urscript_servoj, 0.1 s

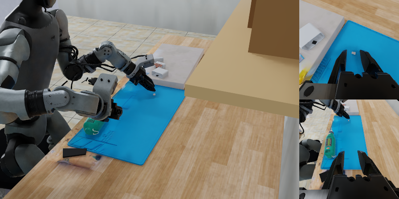R joints -28 -63 6 -7 32 21 72, 266 -145 138, 18 79 -59, 97 -24 -2, 32. L joints -30 1 17 -23 3 78 1, 335 194 35, 72 11 -68, 18 -98 3, 32. Camera 460 -918 648, -10 85 -51, 99 12 0
servoj([-0.4881, -1.1073, 0.1042, -0.1140, 0.5565, 0.3617, 1.2559]) # right
rq_move(155) # right
servoj([-0.5175, 0.0146, 0.2995, -0.4037, 0.0454, 1.3540, 0.0239]) # left
rq_move(155) # left

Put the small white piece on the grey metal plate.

rq_move(154) # right
servoj([-0.5111, 0.0117, 0.2766, -0.4050, 0.0525, 1.3511, 0.0274]) # left
rq_move(154) # left
